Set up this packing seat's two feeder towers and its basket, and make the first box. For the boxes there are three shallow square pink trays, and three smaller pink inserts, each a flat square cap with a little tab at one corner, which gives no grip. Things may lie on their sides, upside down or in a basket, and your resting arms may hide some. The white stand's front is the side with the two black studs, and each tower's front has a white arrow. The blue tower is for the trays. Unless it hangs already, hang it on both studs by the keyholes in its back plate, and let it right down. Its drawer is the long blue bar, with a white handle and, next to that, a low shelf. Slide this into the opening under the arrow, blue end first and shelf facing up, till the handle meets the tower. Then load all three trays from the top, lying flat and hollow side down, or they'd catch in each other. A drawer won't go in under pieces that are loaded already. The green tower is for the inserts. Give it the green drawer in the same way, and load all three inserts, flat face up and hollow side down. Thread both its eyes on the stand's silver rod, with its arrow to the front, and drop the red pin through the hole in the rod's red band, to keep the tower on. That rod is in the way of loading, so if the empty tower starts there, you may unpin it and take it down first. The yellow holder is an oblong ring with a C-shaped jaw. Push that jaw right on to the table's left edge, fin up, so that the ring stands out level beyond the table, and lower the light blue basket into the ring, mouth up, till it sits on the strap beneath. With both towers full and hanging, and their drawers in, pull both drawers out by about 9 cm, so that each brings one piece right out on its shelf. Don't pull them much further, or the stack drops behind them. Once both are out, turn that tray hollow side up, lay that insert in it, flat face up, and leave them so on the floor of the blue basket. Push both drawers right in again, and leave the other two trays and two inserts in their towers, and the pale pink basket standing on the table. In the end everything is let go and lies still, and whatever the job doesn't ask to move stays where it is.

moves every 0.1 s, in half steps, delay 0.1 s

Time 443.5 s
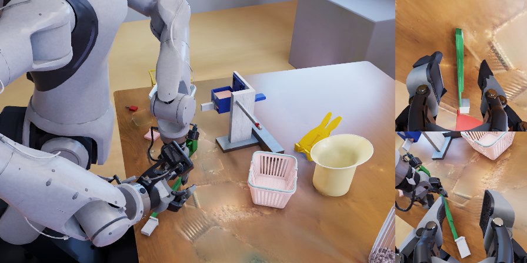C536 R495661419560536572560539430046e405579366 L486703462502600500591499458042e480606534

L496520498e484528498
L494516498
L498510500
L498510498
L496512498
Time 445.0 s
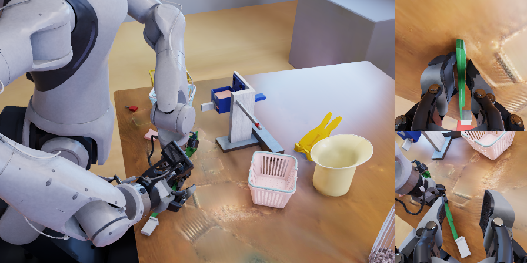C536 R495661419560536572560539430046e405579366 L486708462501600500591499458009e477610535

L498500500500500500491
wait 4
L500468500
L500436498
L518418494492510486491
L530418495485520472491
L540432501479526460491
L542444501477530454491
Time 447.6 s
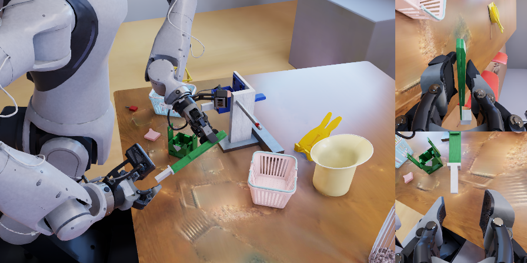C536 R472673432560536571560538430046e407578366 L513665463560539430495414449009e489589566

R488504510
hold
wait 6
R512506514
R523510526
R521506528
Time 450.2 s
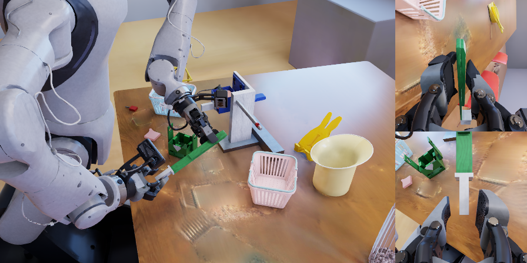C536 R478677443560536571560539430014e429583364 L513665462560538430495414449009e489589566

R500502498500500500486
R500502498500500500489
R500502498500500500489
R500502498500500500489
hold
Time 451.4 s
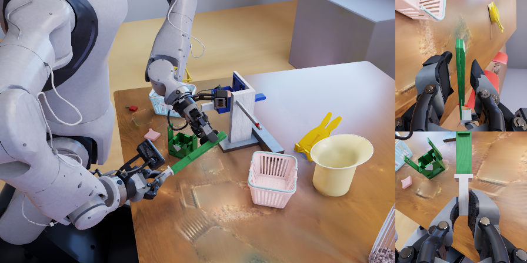C536 R478677443560536571560539430011e430584364 L513665462560538430495414449024e489589566

hold
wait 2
L480486522
L461474545
L449484563506492514506
L447496571515486526506
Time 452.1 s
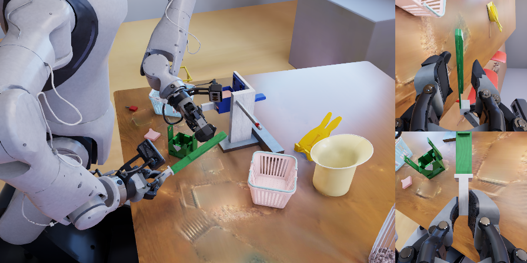C536 R478677443560536571560539430011e429583364 L507663470560542432499415447026e489586571

R468510503492494500490 L449508567519478538512
R438522505486486500490 L455516563521472544509
R408532508480482502490 L457520557523472546506
R396538508474478503490 L459520557523472546500
R398552514468472501490 L461518557523470544500
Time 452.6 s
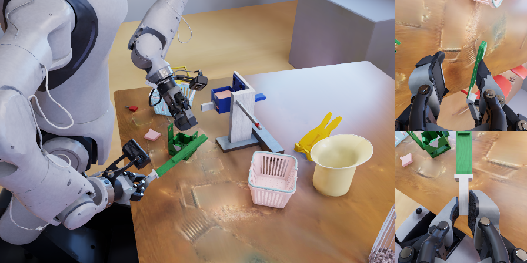C536 R462684444550547573569529434011e429584364 L495669487550576458543436436037e488582579

R410562518464468499490e558518505 L461520557523470544500
R453572529462462495490 L459520557521472544500
R491578534460464493490 L459522557523472544500
R529560533470470491490 L461524559525470546500
R543542531482478492490e563532527 L463524557523470546500
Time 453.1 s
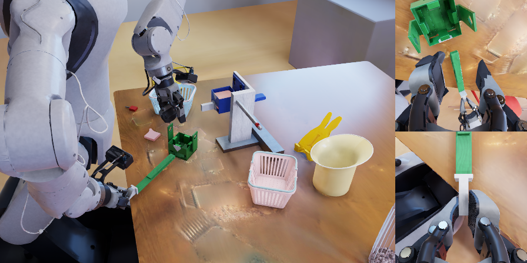C536 R454701448535569564586504449011e443589367 L484675503521597487577476441037e487582582

R532522515492490494490e526516513 L471520551519474538500
R512506508 L475516543517478530500
L486510522510488516500
L498504506502496504500
hold
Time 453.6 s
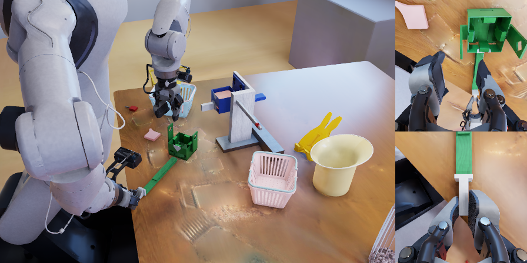C536 R458704450534570563588500453011e449593370 L479678511501600501588499452037e486583583

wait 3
R502494504 L500520500
R506490508498500498490 L500542500
R508488514 L498554504
R508492518 L496550502
R504494512 L498530502
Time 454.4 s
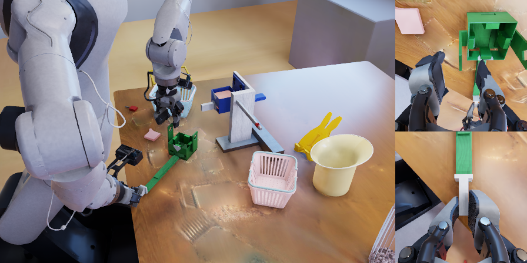C536 R460703452535570562588499453011e450593370 L479687511501600500588499452037e486587582

R506496516 L498522502
R508498518 L500522500
R510498524 L500516502
R508500524 L500506502
R506500520
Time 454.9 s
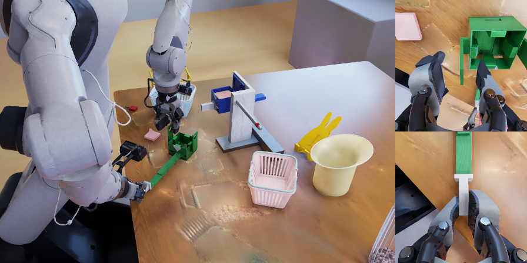C536 R462703456535570562588498452011e453594372 L478691511501600500588499452037e485590581

R500500512
R500500510
R502500512
R504500514
R504500514
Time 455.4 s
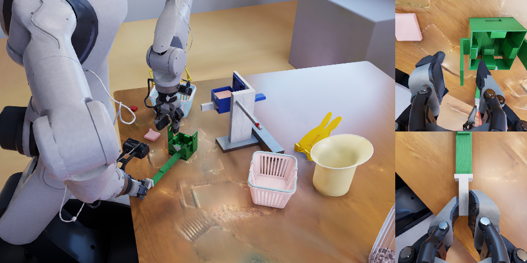C536 R463703459535570562588499453011e455595373 L479691511501600500588499452037e485590581

R504500512
R502498508 L500500498500500500463
R498498504 L500500498500500500463
L500500500500500500475
L500500500500500500494
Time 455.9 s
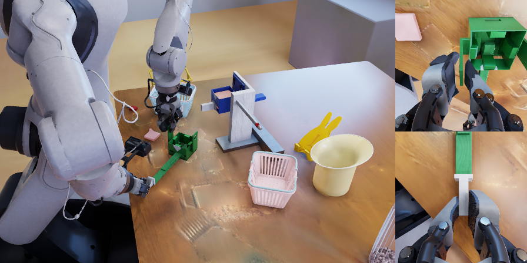C536 R464703460535570562588499453011e456596374 L479691511501600500588499452004e485590581

hold
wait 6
R504502508498500500490
R508504514
R506500514
R504502512498498498490
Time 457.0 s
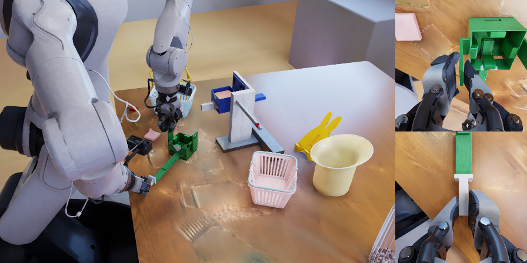C536 R464703462534571562588498453011e457597375 L479691511501600500588499452004e485590581

R506502510
R506500514
R506500514
R506500514
R506500512
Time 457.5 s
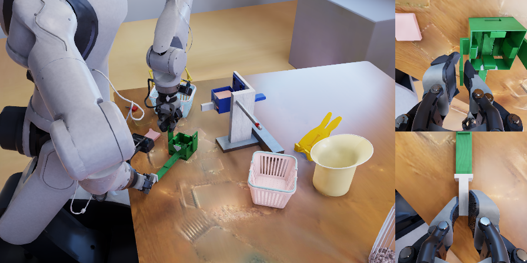C536 R466703465535571561588497453011e459598377 L479691511501600500588499452004e485590581

R502500508
hold
hold
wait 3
R504502508
R508502514
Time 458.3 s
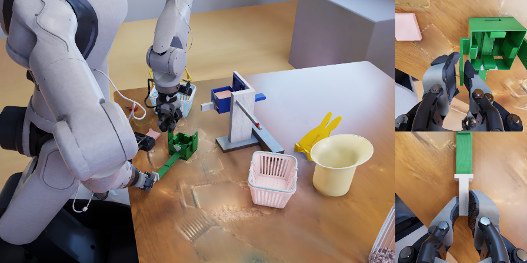C536 R466703466534571561588497453011e461599378 L479691511501600500588499452004e485590581

R514502524
R519502528502502500490
R521502532
R521500534
R521496534
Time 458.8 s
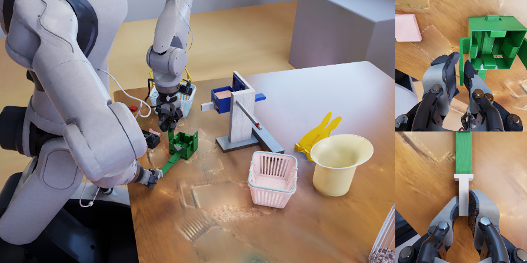C536 R470704473535571561588498452011e464601381 L479691511501600500588499452004e485590581

R510498518
R508500512
R508500512
R508500514
R508500512
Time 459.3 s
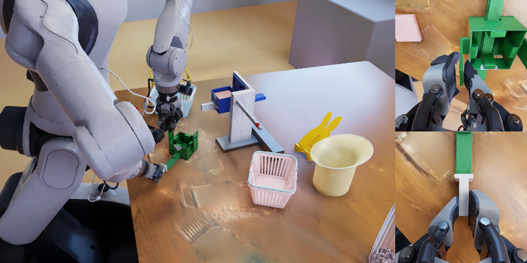C536 R472704477535571562588498452011e466603384 L479691511501600500588499452004e485590581

R508500512
R508500512
R508500510
R504502504
hold
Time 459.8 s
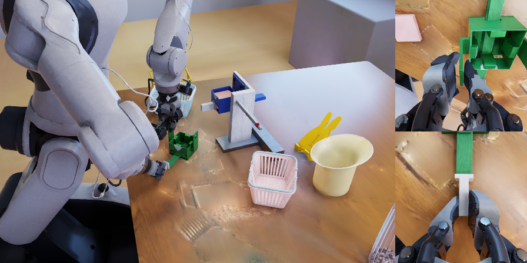C536 R473704479535571562588498453011e468604386 L479691511501600500588499452004e485590581

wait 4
R510500510498498500490
R518498522498496498490
R525496536
R529492547
R525492546
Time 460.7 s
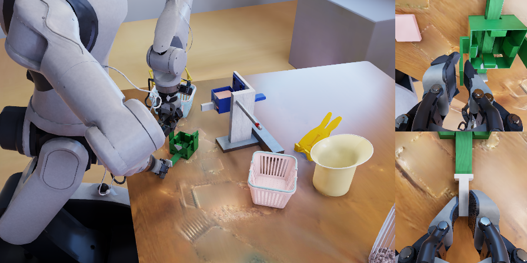C536 R477704484534571561589497454011e470605389 L479691511501600500588499452004e485590581

R519496536
R515498530
R508498518
R506498514
R506498512
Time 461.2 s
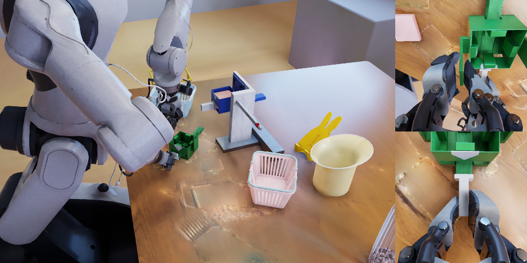C536 R480704490534571561589497454011e474607393 L479691511501600500588499452004e485590581

R508498514
R506500510
R506500512
R506500512
R506498512
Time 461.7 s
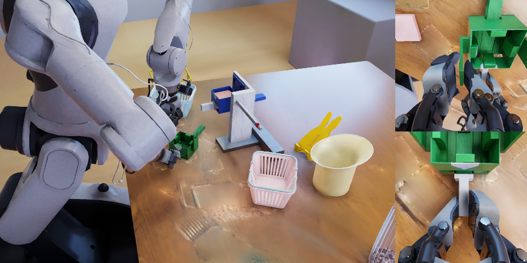C536 R482704493534571562589497454011e475608395 L479691511501600500588499452004e485590581

R504498506
R502500504
R500500502
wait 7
R500498500500500500516 L498502500500500502518
R500498500500500500516 L498502500500500502518
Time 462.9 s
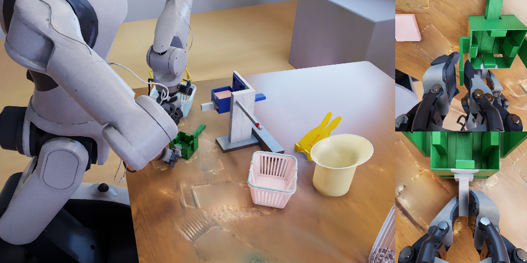C536 R482704494534571562589497454013e475608396 L479691511501600500588499452006e485590581

R500500500500500500514 L498500500500500500515
hold
hold
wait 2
L500470500
L500444500
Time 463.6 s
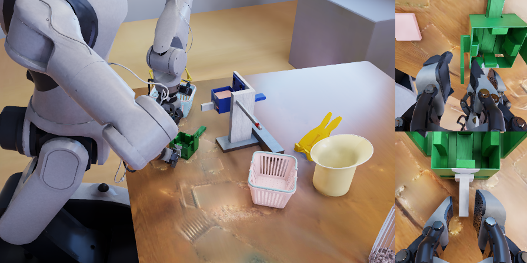C536 R482704494534571562589497454026e475608395 L478689511500600501588500452021e485588582

L506424512500508500500
L507420526500516500500
R490476480 L513434560498532498534
R479452458 L514452588498548498534
R472430479488482498519 L512470606500550498525
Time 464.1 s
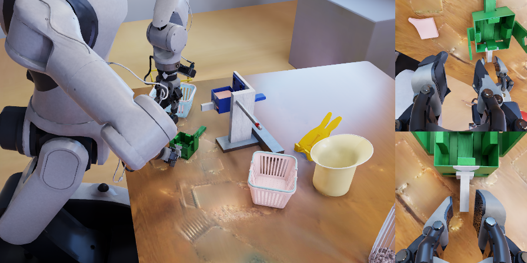C536 R478698489533572561590496456029e477602395 L479673524500600500570500429051e479576595

R474416507478464494519 L510476604500550498508
R481404544476450490536e557420533 L508494604500550500500
R481408556474446491526e561424555 L508508602500550500500e439448557
R483416564474446489517 L506530604502548500500e459438533
R483424564474444489500 L508542610504552498500
